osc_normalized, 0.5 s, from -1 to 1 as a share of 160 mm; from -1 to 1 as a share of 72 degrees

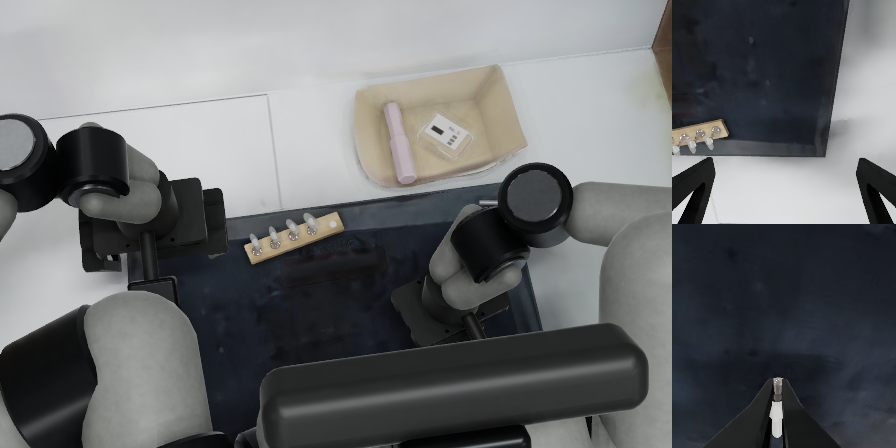R 223 -91 34, 1 0 -100, -31 95 0, 5. L 308 184 129, 1 -1 -100, 0 100 -1, 89. Camera -130 74 1060, 43 -6 -90, -15 -99 0

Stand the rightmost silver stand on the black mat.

[-0.008, -0.001, -0.010, -0.002, 0.000, -0.001, 0.98, 0.000, 0.000, 0.000, 0.000, 0.000, 0.000, -0.99]
